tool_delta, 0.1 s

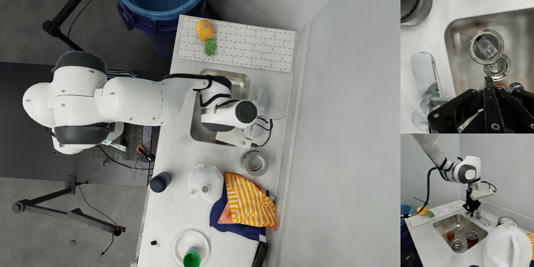R 129 1006 110, -1 100 3, -96 -1 28, 0. Camera 1131, -1 100 6, 100 1 0

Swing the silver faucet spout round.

R463535497502503505501
